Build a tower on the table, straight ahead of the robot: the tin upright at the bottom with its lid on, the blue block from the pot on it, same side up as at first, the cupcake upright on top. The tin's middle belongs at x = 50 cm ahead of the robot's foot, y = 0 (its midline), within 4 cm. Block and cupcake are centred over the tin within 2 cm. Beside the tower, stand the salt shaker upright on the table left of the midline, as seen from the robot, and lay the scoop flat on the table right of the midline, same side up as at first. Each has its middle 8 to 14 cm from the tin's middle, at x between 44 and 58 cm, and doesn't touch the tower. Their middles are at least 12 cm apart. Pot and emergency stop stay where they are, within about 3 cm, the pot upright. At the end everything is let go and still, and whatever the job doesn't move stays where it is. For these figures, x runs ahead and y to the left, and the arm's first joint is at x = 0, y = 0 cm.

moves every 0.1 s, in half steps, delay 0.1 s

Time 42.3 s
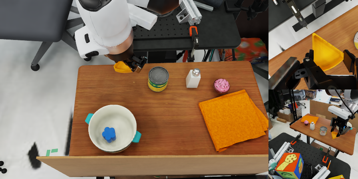C563 R492645344509597524587504450056e514500413

R498560461502498493490
R503558470501498492490
R505554476501498492490
R504550479501498492490
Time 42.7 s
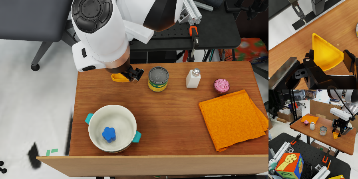C563 R490650339509597525586505450056e514505407

R506542485501498492490
R509542488500498490490
R511542492498498491490
R511546494498498491490
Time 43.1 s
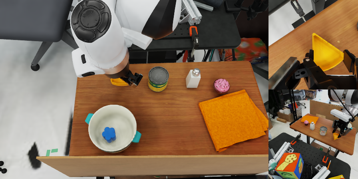C563 R490652337509596525586505449056e513507404

R511544494498498491490
R510540493498498491490
R508536491497498492490
R508532491497498492490
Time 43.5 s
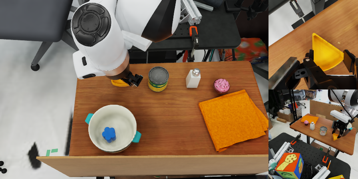C563 R490654338510596526586505449056e513508403

R508532491497498492490
R510532493497498492490
R505528494498498494490
R501522494
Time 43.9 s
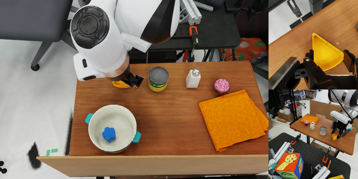C563 R491656337512596525586503450056e513509402

R499512496
R499502496
hold
hold
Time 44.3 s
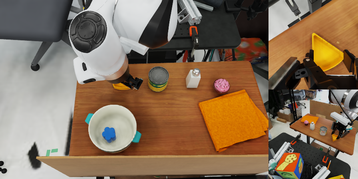C563 R491658337513596525587501450056e512511401

hold
hold
R501502502498500501521
R501502502498500501521
R501500502500500500521
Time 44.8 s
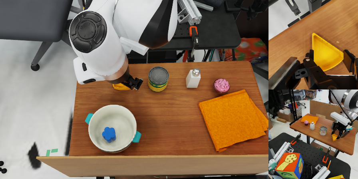C563 R491658336513596525587501450059e512511401

R501500504500500500514
R502466506500500500505
R502434506
R498410487
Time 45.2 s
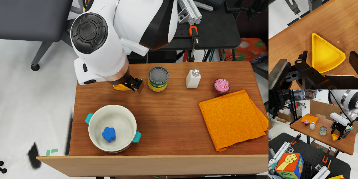C563 R491658336513596524587501450077e512511401

R494392472
R488398454501500502500
R481414437499498506500
R476440431493496510500
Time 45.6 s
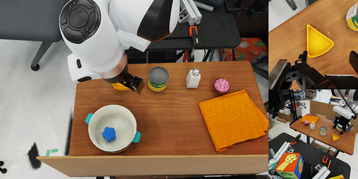C563 R491647329514597521587498451077e512508404

R473458428488494514500
R472474426483492518500
R471486417477490520500
R473494413477490520483
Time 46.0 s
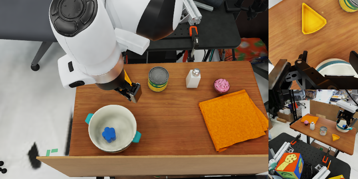C563 R488641317509599512589497454077e512508404

R474500412478490517483
R479500438485492514485
R480502443493494510495
R480500447498496507500
